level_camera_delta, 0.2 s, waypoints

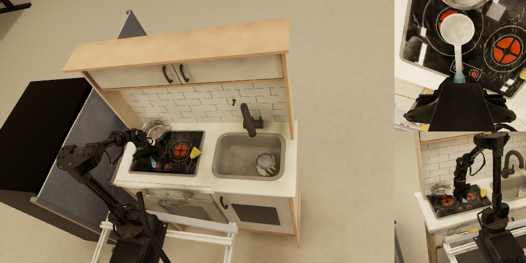R -433 852 537, -1 100 -1, 98 1 19, 18. Camera 916, -25 78 57, 95 30 0

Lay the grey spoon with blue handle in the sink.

R530498505500519500482
